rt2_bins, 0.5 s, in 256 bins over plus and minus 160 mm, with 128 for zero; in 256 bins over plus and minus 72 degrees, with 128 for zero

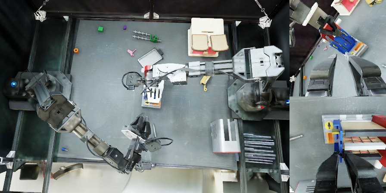R -8 -30 117, -1 1 -100, 100 -6 -1, 4. L -120 12 140, 92 -31 -25, -39 -62 -68, 16. Camera -277 1 1035, 26 2 -97, 4 -100 -1

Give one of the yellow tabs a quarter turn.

0 128 128 128 128 128 128 255 155 98 114 64 131 155 183
